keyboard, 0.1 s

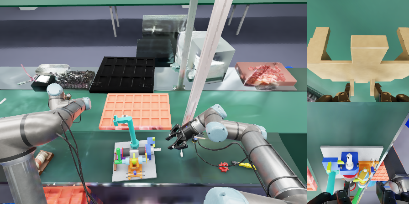R 82 789 432, -71 69 -15, 15 -6 -99, 50. L -659 884 807, -34 84 42, -68 9 -73, 44. Camera 974, 0 73 68, 100 0 0

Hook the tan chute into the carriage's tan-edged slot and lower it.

R> a1 r1 x1 L> d2 r1 s2 x41
